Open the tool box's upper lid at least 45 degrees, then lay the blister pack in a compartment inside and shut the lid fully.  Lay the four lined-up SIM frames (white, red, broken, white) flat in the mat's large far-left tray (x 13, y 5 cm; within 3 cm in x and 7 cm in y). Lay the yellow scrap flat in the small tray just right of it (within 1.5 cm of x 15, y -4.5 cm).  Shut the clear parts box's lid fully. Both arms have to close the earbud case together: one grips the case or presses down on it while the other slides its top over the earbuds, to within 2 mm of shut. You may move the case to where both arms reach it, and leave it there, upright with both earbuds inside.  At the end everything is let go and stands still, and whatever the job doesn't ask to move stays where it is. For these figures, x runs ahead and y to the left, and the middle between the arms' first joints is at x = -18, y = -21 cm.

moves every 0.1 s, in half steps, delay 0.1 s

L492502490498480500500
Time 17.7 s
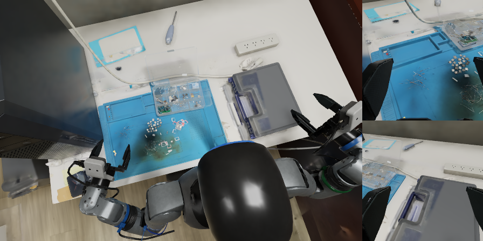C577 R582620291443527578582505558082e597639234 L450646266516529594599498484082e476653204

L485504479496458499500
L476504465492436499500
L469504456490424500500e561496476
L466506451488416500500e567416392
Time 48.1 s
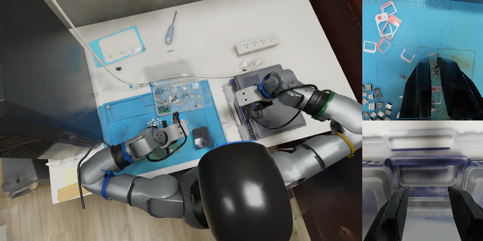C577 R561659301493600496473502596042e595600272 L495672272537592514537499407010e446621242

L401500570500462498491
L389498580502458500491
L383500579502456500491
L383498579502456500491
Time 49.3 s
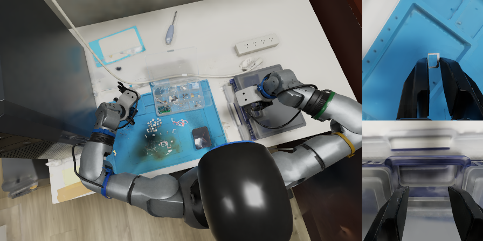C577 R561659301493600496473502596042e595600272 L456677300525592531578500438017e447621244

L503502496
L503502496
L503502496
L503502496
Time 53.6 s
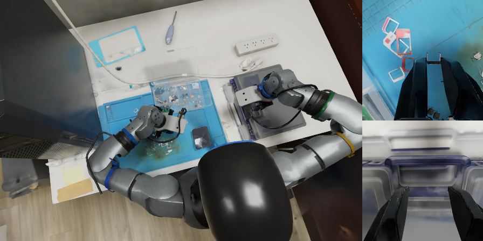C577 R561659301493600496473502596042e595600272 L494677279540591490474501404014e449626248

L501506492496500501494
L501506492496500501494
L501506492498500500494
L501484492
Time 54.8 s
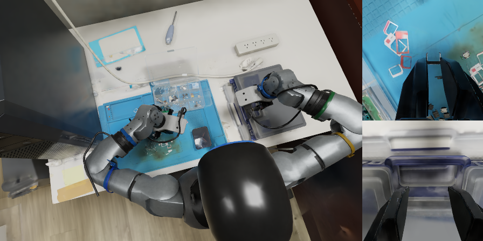C577 R561659301493600496473502596042e595600272 L494673278539591489474499403014e449624248

L502496502
hold
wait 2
L471496513500478500490
L443494525500456500490
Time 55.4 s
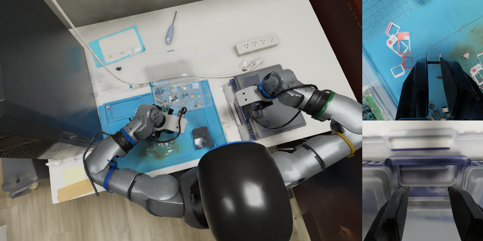C577 R561659301493600496473502596042e595600272 L494672278539591490475500403014e448623247

L412492542500430500490
L400490550500418498490
L392492562500412498490
L393496569500410498490
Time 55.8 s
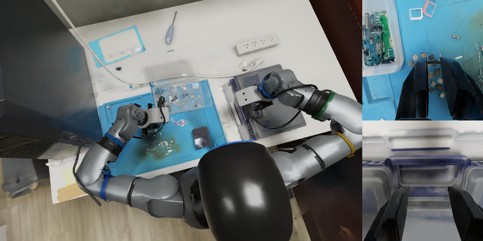C577 R561659301493600496473502596042e595600272 L479671285540592505516499401014e446620242

L391504580500408500490
L392510585500408500490
L408514571500424502490
L424518554498440502490e518528536
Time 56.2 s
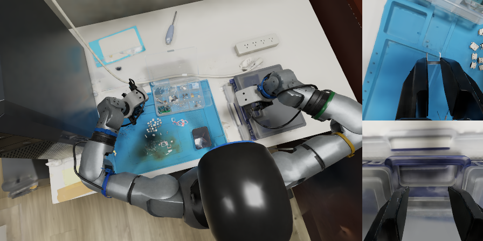C577 R561659301493600496473502596042e595600272 L462672300532591525563499422014e447622245

L454526531498464502490e514528523
L471530517499480504490
L481520503499492506514
L489510502501498504509
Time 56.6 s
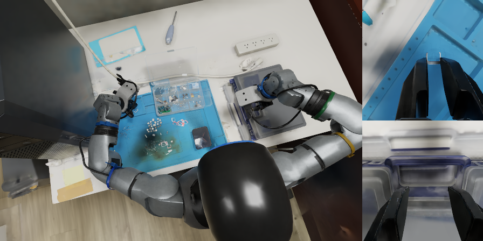C577 R561659301493600496473502596042e595600272 L456677305527592530578497437015e450626249

L492502501501500504505
L492502501
L492502499
L492502499
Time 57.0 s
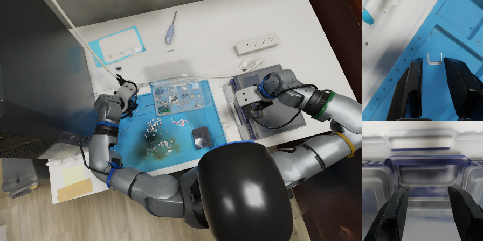C577 R561659301493600496473502596042e595600272 L455677306526592530578498437022e450626249

L494502499
L496502499
hold
hold
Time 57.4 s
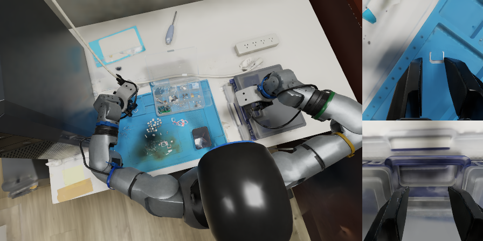C577 R561659301493600496473502596042e595600272 L455677306526592530578499437022e450626249

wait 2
L502482490500496500500
L503462480502492498500
L536446457509480493500
L565442442516468489500
L591442433521460485500
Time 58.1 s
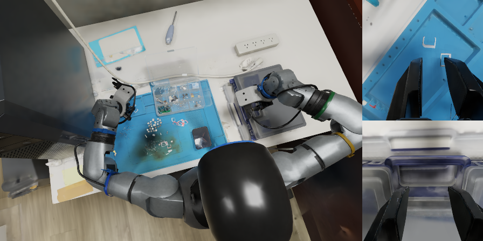C577 R561659301492600496473502596042e595600272 L455673300521592534584501446022e448625243

L600434440527458486500
L599448454528454491500
L604468463530458493500
L584484474516468489500
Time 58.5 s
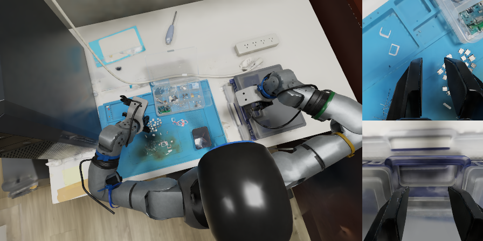C577 R561659301492600496473502596042e595600272 L469666292512584553595505470022e447631235

L598514487509460481500e492440525
L615538502511454482500e523568579
L607554490503458484500
L573554478495466493500
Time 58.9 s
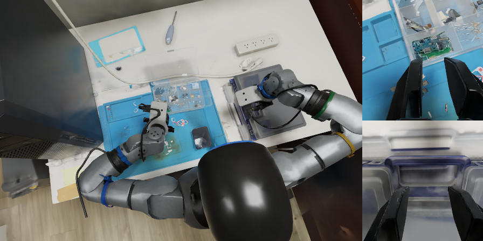C577 R561659301493600496473502596042e595600272 L484664294504574567599504490022e446623237

L517520495503478505500
L505508495502490502500
L495504495
L503502494
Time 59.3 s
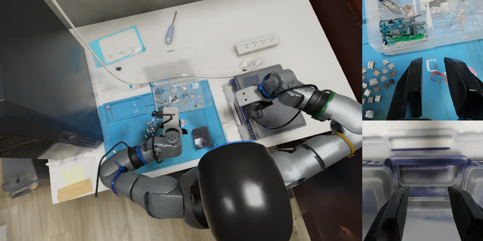C577 R561659301492600496473502596042e595600272 L492670291496575566600501505022e452637243

L505502495
L507502495
L505502497
L504502499
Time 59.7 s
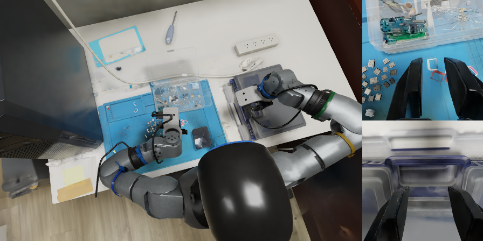C577 R561659301492600496473502596042e595600272 L492670291496575566600501505022e452638243

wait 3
L500518498500498500500
L500538498500494500500
L498540500500494500500
L495532503
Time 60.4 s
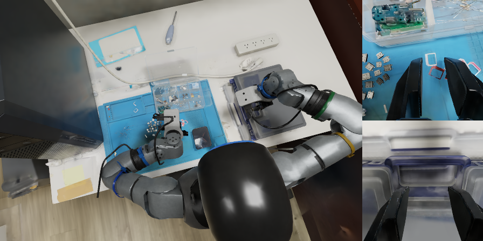C577 R561659301492600496473502596042e595600272 L493674290495576565600500507022e453640242

L495516503
L500508502
L500506498500500502479
L500504498498500502479
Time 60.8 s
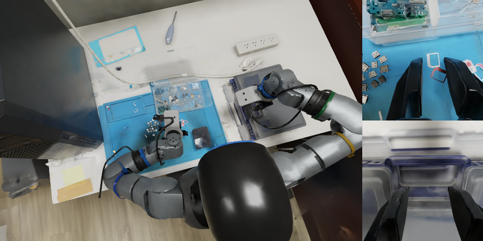C577 R561659301492600496473502596042e595600272 L492677291494575566600500508017e454641241

L501504496498500500491
L501506496498500500491
L500504498498500500491
L501482496
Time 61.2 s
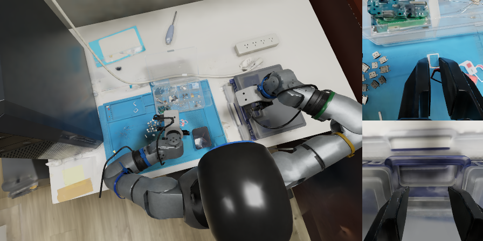C577 R561659301492600496473502596042e595600272 L492677291494574566600500508011e454641241

L501460496
L500462498
L499476504
L497490504
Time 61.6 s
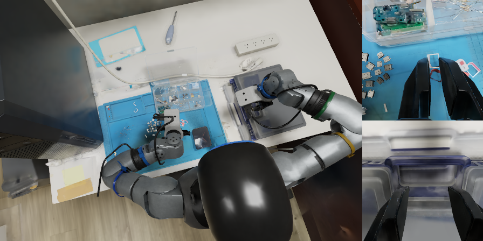C577 R561659301492600496473502596042e595600272 L493673290495576565600500507011e453640242

L497490506
L497490506
L497490506
L499492506
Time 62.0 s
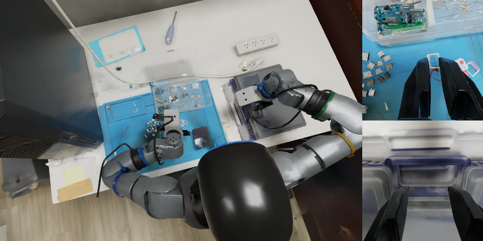C577 R561659301492600496473502596042e595600272 L493673290495576565600500507011e453639242

L499496504
hold
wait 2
L474488496500504500491
L447478491500510500491
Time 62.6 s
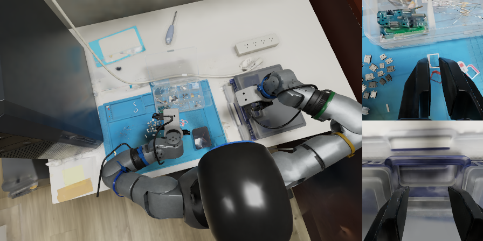C577 R561659301492600496473502596042e595600272 L492672291495575566600500508011e452637241

L415464485500516500491
L409456486501522496491
L405460500501524496491
L412466515503524492491
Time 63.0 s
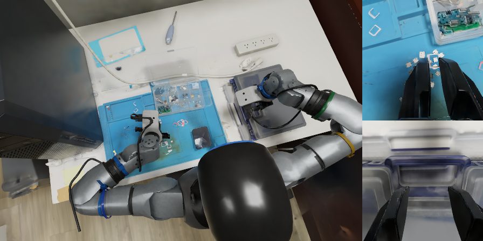C577 R561659301492600496473502596042e595600272 L474667287497577564600504500011e445617230

L410490541505524493491
L401508554505522497491
L399532566502520500491
L390540570499518506491
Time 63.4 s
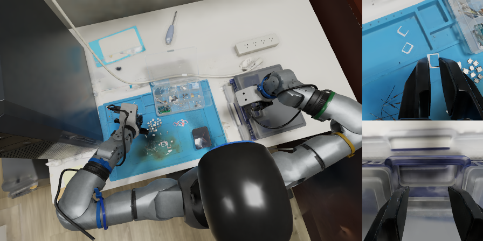C577 R561659301492600496473502596042e595600272 L461666294513575565599497484011e446607227

L407542557499512508491
L419540535496504511491
L449540512494500509491
L468536507497498508491
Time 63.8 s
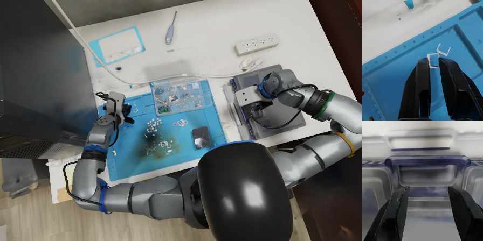C577 R561659301492600496473502596042e595600272 L450672304519574565597497475011e445620233

L479520502497498506514
L485506504499498504512e502514500
L488502498500498502508e500510498
L488500498
